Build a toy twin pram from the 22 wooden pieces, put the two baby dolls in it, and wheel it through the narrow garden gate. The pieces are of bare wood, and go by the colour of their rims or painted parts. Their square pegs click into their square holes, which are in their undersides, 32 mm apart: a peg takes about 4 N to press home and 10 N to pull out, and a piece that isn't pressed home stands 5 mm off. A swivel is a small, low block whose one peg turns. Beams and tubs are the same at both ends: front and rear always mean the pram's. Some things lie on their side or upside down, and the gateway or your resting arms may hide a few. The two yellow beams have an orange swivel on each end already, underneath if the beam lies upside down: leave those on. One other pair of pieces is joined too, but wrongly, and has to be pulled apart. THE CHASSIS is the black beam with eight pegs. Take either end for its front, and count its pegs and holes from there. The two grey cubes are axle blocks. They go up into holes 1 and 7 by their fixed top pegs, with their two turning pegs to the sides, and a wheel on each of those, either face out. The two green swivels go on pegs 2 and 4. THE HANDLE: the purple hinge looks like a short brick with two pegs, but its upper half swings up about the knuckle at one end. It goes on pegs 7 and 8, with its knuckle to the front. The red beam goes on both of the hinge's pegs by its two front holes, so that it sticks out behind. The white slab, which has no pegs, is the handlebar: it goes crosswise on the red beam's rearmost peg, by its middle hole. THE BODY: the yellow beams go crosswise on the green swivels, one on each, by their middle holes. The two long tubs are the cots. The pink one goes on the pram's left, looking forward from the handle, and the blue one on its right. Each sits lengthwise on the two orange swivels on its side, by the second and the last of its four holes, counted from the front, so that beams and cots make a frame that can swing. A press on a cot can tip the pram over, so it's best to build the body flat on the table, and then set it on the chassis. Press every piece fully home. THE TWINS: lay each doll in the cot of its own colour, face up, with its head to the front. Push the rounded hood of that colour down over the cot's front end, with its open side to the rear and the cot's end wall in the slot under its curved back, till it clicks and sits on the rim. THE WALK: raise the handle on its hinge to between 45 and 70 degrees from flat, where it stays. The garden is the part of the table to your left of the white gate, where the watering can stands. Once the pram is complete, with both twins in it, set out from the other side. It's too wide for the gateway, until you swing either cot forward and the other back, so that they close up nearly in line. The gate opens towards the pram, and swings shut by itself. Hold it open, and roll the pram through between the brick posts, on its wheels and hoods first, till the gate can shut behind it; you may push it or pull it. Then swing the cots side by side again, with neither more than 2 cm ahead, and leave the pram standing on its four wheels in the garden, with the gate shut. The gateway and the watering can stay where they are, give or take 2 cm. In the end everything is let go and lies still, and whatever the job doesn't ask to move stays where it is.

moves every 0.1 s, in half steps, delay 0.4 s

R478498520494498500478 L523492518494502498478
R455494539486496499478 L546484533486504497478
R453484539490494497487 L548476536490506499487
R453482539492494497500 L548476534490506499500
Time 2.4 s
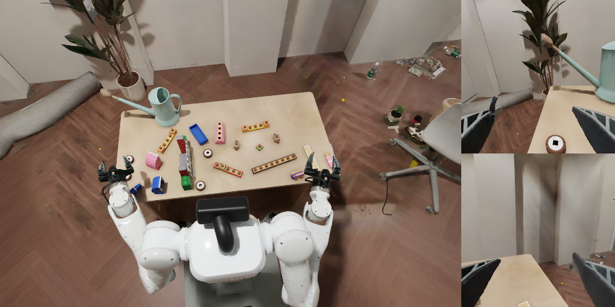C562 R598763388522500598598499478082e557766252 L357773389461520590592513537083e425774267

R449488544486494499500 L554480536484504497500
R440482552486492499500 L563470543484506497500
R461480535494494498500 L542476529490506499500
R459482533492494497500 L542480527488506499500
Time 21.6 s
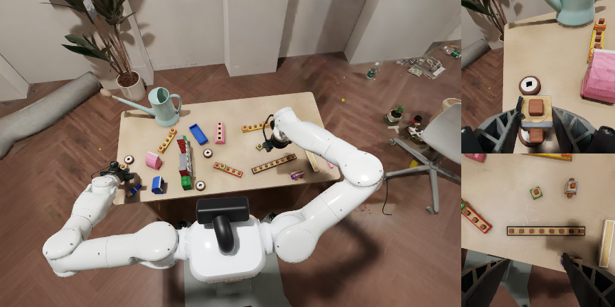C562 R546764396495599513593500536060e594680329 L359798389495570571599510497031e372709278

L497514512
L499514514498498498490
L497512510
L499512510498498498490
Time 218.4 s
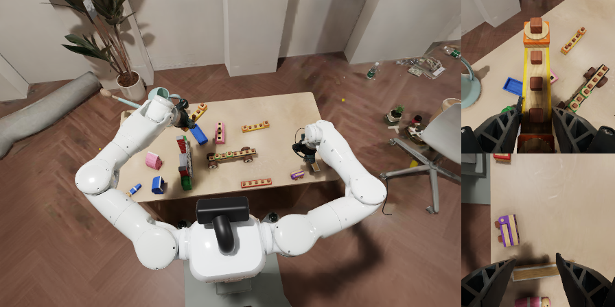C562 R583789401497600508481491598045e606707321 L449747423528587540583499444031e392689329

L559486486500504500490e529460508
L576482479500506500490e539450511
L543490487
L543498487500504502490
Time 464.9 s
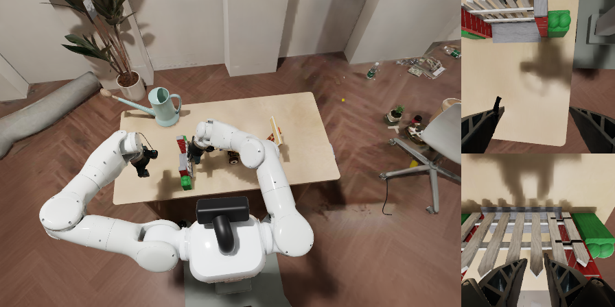C562 R439794399451587492515500401014e521701358 L400769377501600509517509402075e377684298

hold
hold
hold
hold
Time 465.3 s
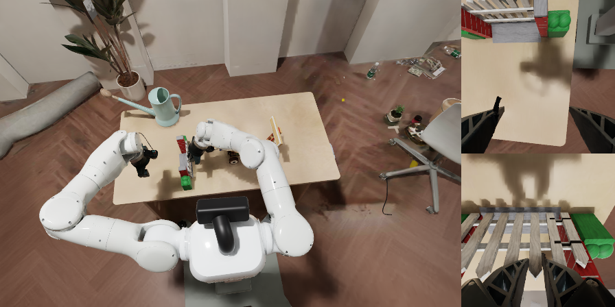C562 R439794399451587492516500401014e521701358 L400769377501600509517509402075e377684298

R504500502500508500490
R508500503500518500490
R514500503502526500490
R516500501502528500490
R520500499500532500490
R522500500500534500490
R522500498500536500490
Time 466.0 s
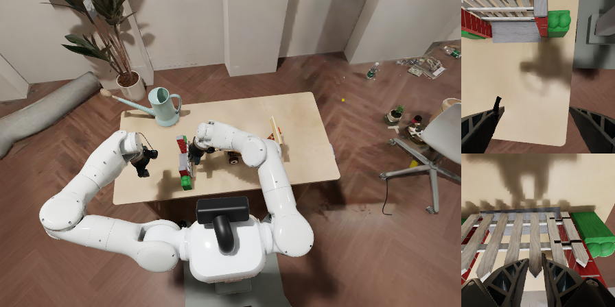C562 R439794399450587496508500400014e523700358 L400769377501600509517509402075e377684298

R522500496500536500490
R523500494500536500490
R521500493500536500490
R521500491500534500490
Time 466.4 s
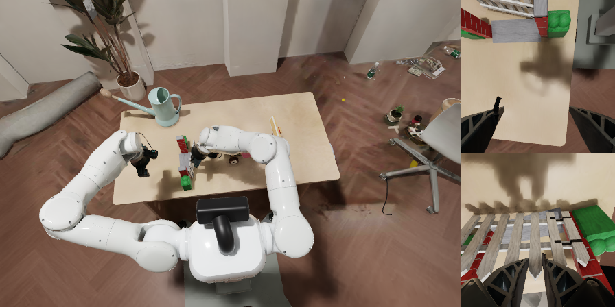C562 R443794399451586510481500402014e531695359 L400769377501600509517509402075e377684298

R521500489500534500490e530512504
R519500489498534500490e528514504
R519500487498536500490
R517500487500536500490
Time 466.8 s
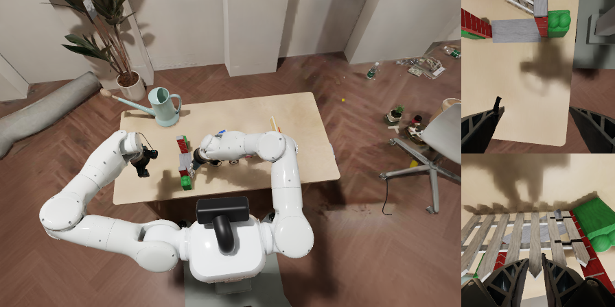C562 R446794399454586521459500409014e536694359 L400769377501600509517509402075e377684298

R515500485500534500490
R513500485500534500490
R513500483500534500490
R511500483500534500490
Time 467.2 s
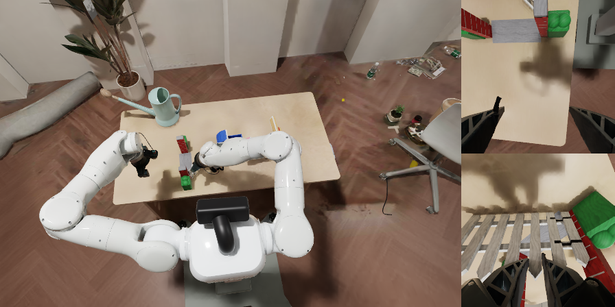C562 R450794396462586533434500425014e540696360 L400769377501600509517509402075e377684298

R509500483498534500490
R507500480498536500490
R507500480500536500490e484526501
R505500480500534500490e482528501
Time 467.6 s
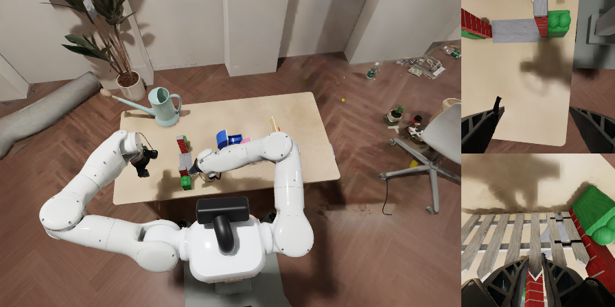C562 R453794393472586542417500444014e539698360 L400769377501600509517509402075e377684298

R503500480500534500490
R501500480500534500490
R501500480500532500490
R499500488500520500490
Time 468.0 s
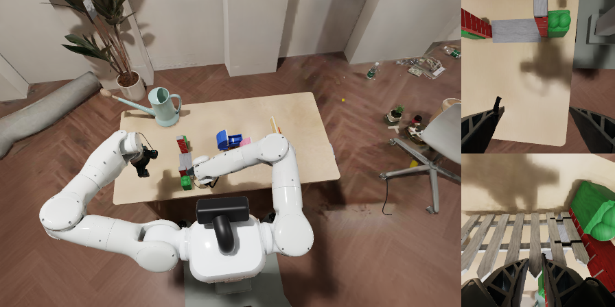C562 R455794390483586548405500467014e536702360 L400769377501600509517509402075e377684298

R499500490498518500490
R499500486498524500490
R497500490500518500490
R497500492500514500490
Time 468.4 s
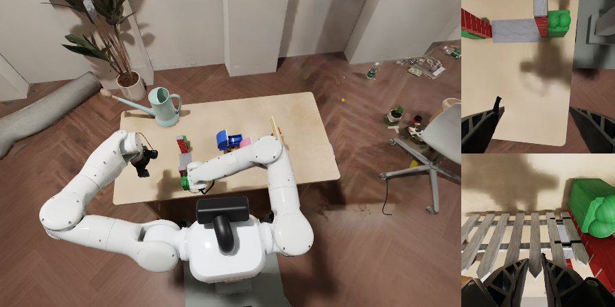C562 R456794387494586550401500488014e531705360 L400769377501600509517509402075e377684298

R497500492500516500490
R497500492500516500490e474490494
R497500492500512500490e476484494
R496500498
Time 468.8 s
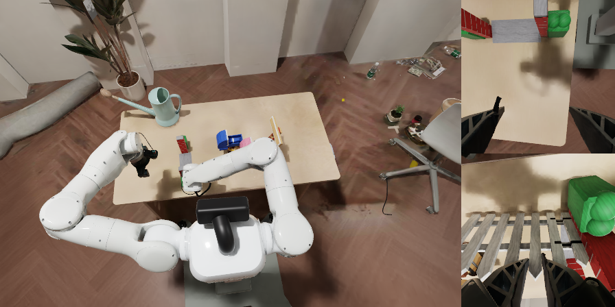C562 R456794385501587550400500502014e526706359 L400769377501600509517509402075e377684298

hold
hold
hold
L500464500
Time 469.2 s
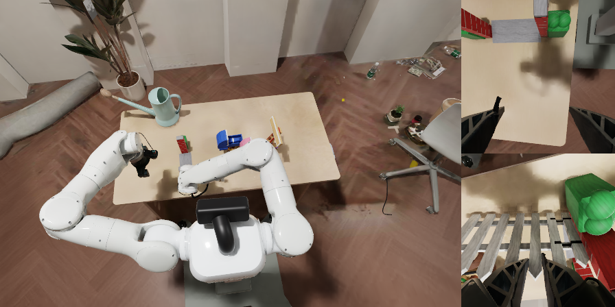C562 R456794383506587550401500511014e523705358 L400769377501600509517509402075e377684298

L500428500
L500398506
L498388506
L509386513502500498500
L519388517500500496500
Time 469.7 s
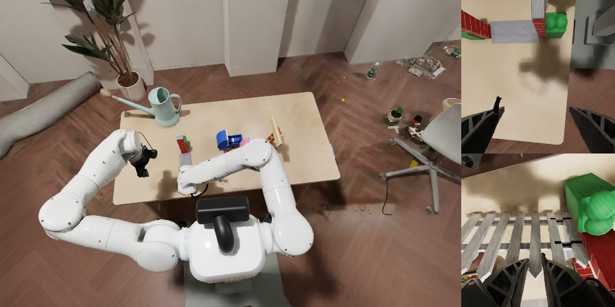C562 R456794383506587550401501511014e523705358 L400763376501600508517508402075e378682297

L546406531
L567424545500500496500
L571460541e553444548
L563484541500500498500e549456542
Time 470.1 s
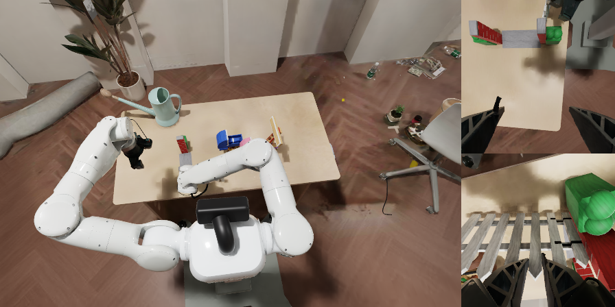C562 R456794383506586550401501511014e523705358 L401744377502600507517507402075e381676296

L560496534498500498500
L536498523
L538502525
L552510530500498498500
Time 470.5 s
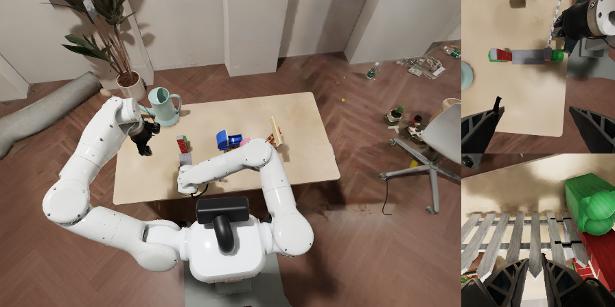C562 R456794383506586550401501511014e523705358 L416732385506600507517506402075e389666304

L566512535
L538508523e532486526
L538512523500502498500e532488526
L546518529498500498500
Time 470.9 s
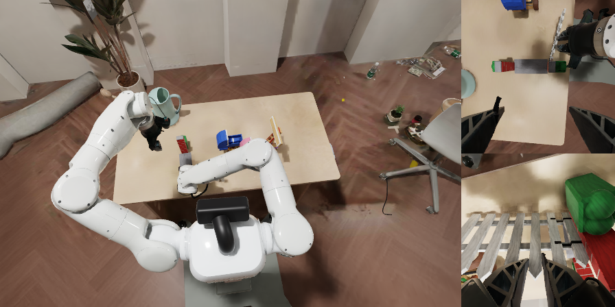C562 R456794383506586550401501511014e523705358 L425732390508600506517505402075e395662311

L560524534498500496500
L538514523
L537516521
L550522528500500498500
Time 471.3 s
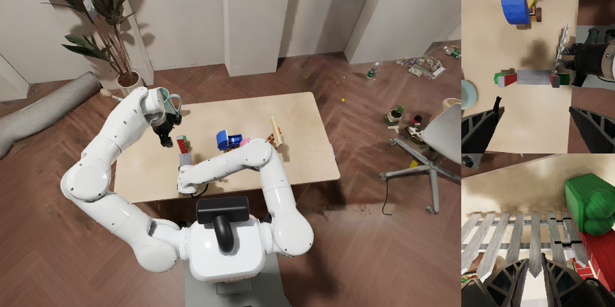C562 R456794383506586550401501511014e523705358 L435735395509599505517504402075e401661318

L562530533498502496500
L536518523
L537520521
L550526528500500498500
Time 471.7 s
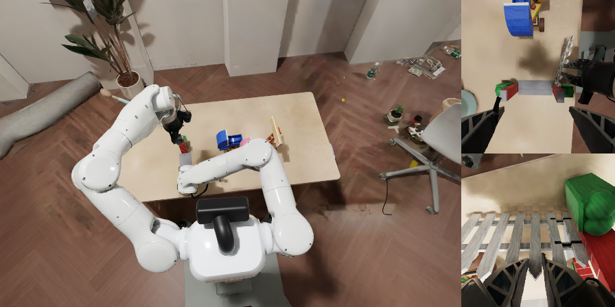C562 R456794383506586550401501511014e523705358 L444739400511599505517503402075e406663324

L562534531498502496500
L537520521
L535522521
L548528528500500498500
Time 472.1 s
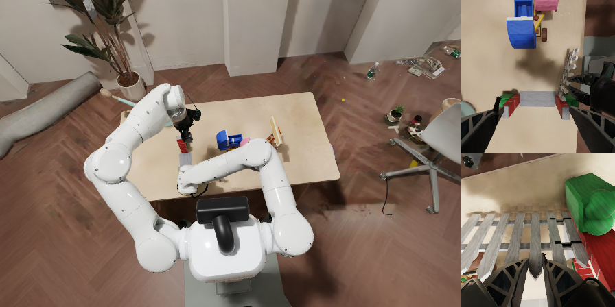C562 R456794383506586550401501511014e523705358 L453744405513599504517502401075e411665331

L560538530498500496500
L537522521
L535522521
L548528528
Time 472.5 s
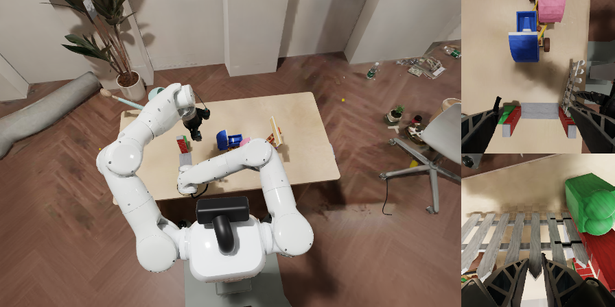C562 R456794383506586550401501511014e523705358 L462750410515599504516501401075e417669337

L560540528498502498500e543548537
L537524521e524536524
L535524519
L536526523
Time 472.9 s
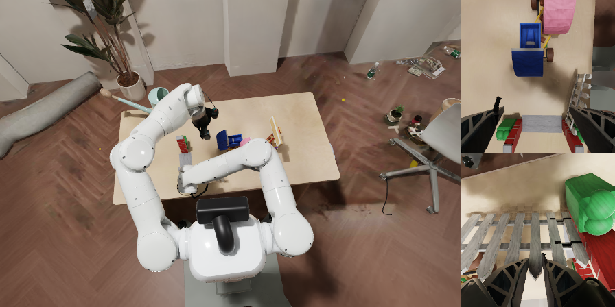C562 R456794383506586550401501511014e523705358 L469754414516599503517501401075e423674342

L541534519
L533524516
L523516512
L514516507
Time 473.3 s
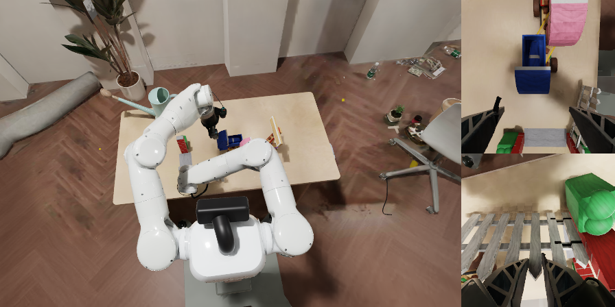C562 R456794383506586550401501511014e523705358 L478761419517598502516500401075e431681348

L506520504
L506520502
L506516500
L506514500
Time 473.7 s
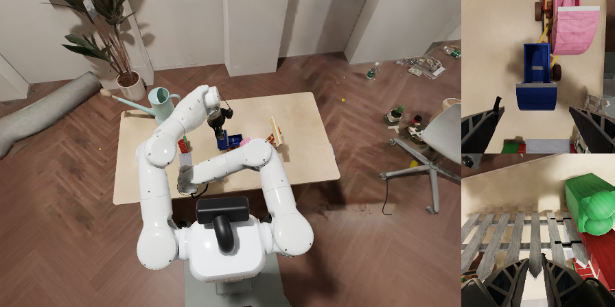C562 R456794383506586550401501511014e523705358 L483766421517598503517500401075e436685350

L504514500
L506516500
L504510502
L504504502
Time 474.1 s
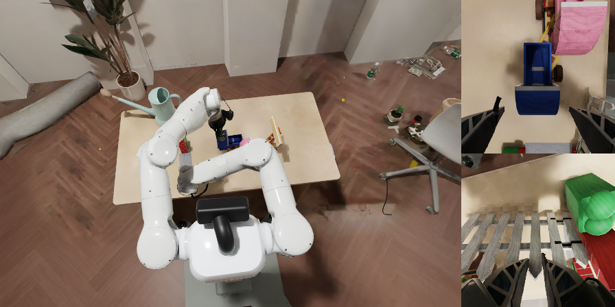C562 R456794383506586550401501511014e523705358 L483769422517598503517500401075e437687351

hold
hold
hold
L504518500
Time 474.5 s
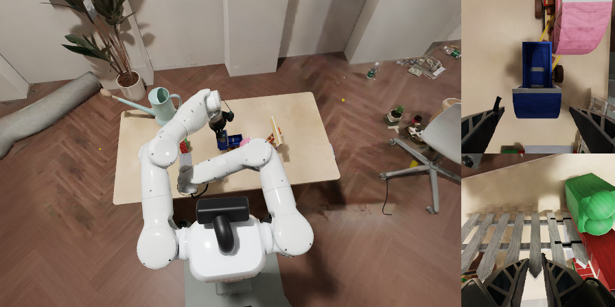C562 R456794383506586550401501511014e523705358 L483771422517598503517500401075e437689352

L502532500
L502530498
L500524500
L502522502
L500520500
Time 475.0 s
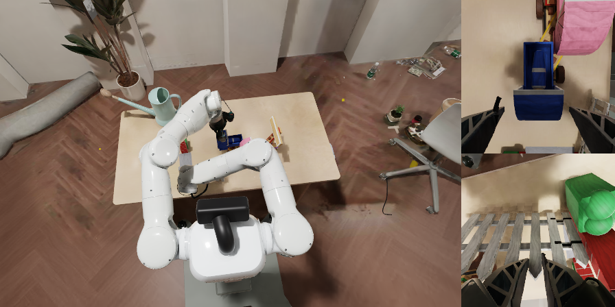C562 R456794383506586550401501511014e523705358 L484774422517598503516500401075e437690352

L500516500
L500514500
L500516500
L500516502
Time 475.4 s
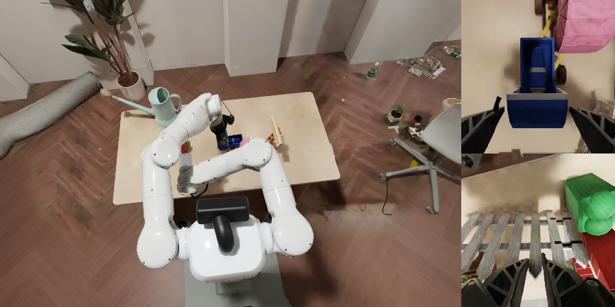C562 R456794383506586550401501511014e523705358 L484778422517598503516500401075e437693353

L500514502
L500508500500500500460
L500502500500500500460
L500500502502500500460
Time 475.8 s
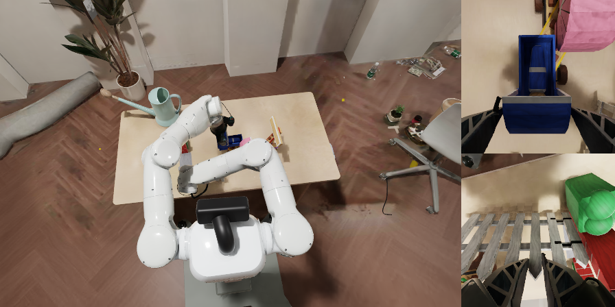C562 R456794383506586550401501511014e523705358 L484781422518598502516500401075e438694353

L500500502502500502460
L500500500500500500460
L500500500500500500460
hold
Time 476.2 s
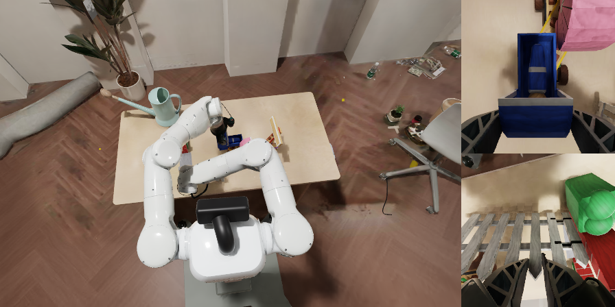C562 R456794383506586550401501511014e523705358 L484782422518598503516500401061e438695353

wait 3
L488500499
L478500496
L466500496
L462500495
L454500495
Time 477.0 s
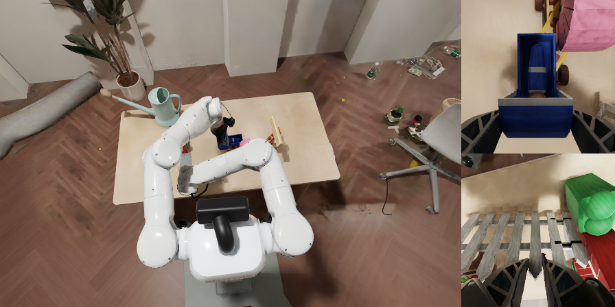C562 R456794383506586550401501511014e523705358 L484782422517598503516500401061e437694353

L448500494
L444500494
L444500494
L444500494
